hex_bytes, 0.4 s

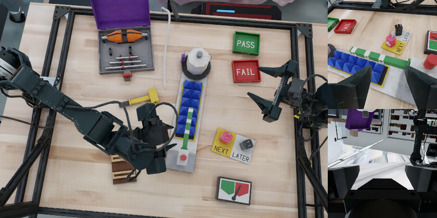R 276 771 293, -92 -3 40, -40 8 -91, 80. L 24 793 134, 78 60 19, 18 8 -98, 44. Camera 964, 0 97 26, 100 0 0

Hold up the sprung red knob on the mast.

80080080080080080000080DA7F6E57BD8E779871E
